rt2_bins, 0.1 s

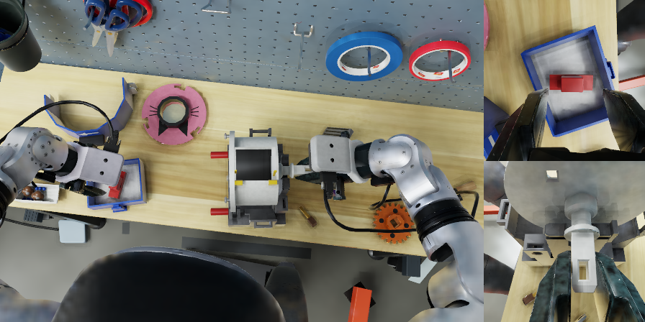R 261 -95 132, -11 74 -66, 99 15 0, 14. L 216 235 74, -3 -32 -95, -100 7 0, 45. Camera 105 -19 811, 23 3 -97, 14 -99 0

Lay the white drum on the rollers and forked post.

0 128 128 126 128 128 128 255 128 128 128 128 128 128 113
